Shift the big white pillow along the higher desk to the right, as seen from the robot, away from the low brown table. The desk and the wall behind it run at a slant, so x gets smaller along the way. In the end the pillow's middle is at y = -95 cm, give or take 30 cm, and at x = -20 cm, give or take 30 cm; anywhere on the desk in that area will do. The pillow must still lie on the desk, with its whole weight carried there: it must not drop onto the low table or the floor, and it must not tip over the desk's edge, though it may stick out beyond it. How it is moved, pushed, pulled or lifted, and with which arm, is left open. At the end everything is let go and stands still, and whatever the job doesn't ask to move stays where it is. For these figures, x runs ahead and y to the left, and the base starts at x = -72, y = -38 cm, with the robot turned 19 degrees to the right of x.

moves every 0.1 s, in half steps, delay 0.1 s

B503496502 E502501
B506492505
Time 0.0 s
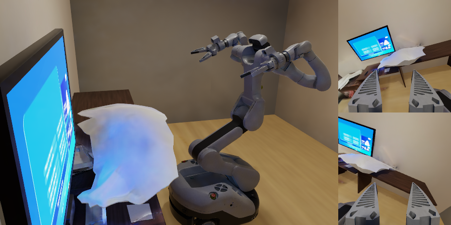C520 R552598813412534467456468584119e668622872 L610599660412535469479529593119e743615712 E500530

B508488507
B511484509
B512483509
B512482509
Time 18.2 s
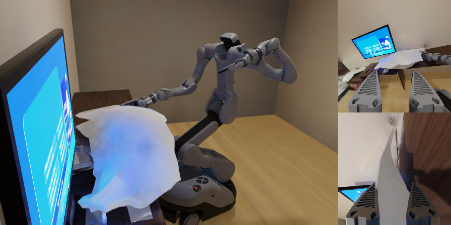C520 R425676711433517428512598512118e552661824 L584599687418535455464529589119e708615759 E500530

R503496495
R503498495
R502498497
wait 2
R500498500500498500460
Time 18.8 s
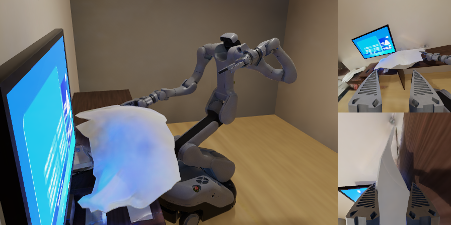C520 R426676710433517428512599512118e551661824 L584599687418535455464529589119e708615759 E500530

R500498500500498500460
R496500502500500500460
R496498502500500500461
R499496502500500500465
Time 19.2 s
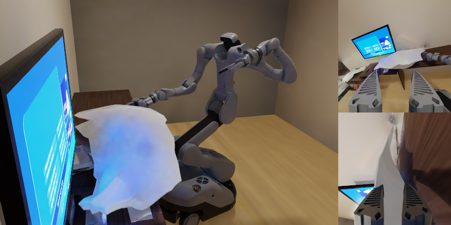C520 R426676710433517427512598513059e551661824 L584599687418535455464529589119e708615759 E500530

R499498502500500500480
R499502502500500500494
hold
hold
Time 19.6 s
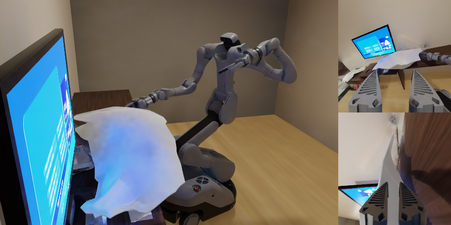C520 R426675710433517427511599513040e551661824 L584599687418535455464529589119e708615759 E500530

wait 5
R502502513500500500482
R505500524500500500482
R507502525501500498486
R506506522501500498471
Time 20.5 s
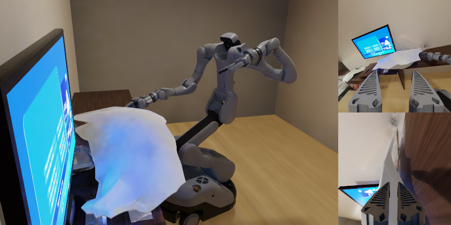C520 R426674713433517427511599512023e552662827 L584599687418535455464529589119e708615759 E500530

R501508522501500498476
R500508521501500498483
R498510520501500498488
R498512520503500499491
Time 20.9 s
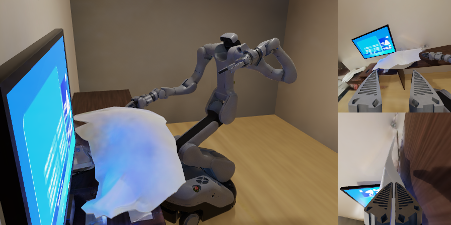C520 R425673716433516427511599512007e552662829 L584599687418535455464529589119e708615759 E500530

R497512521503500499495
R496512519
R498510515
R497500512
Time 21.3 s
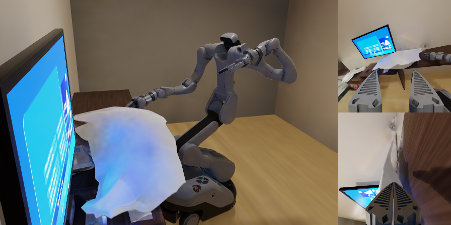C520 R424675720434518427512598513000e551662831 L584599687418535455464529589119e708615759 E500530

R498498511
R500500500
R500500500
hold
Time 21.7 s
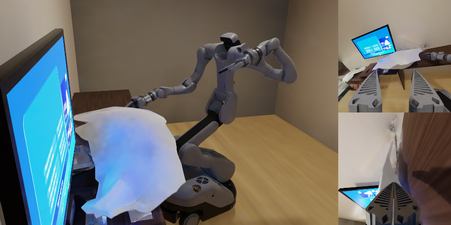C520 R424676721434518428512598514000e551662832 L584599687418535455464529589119e708615759 E500530

R501494498
R501494498
R501494498
R506496501e507502504
R525504512e524510514
R551518527502502501500e551518532
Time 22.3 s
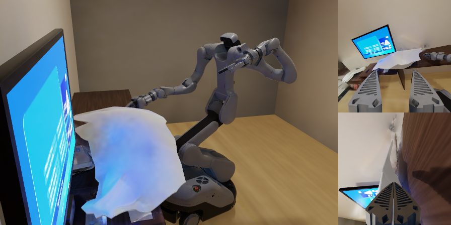C520 R425676722434518427512598513000e553663833 L584599687418535455464529589119e708615759 E500530

R576530540502504501500e576522549
R596532554502506501500e596520562
R613528564502506501500e613514573
R626516571500508500500e624502577
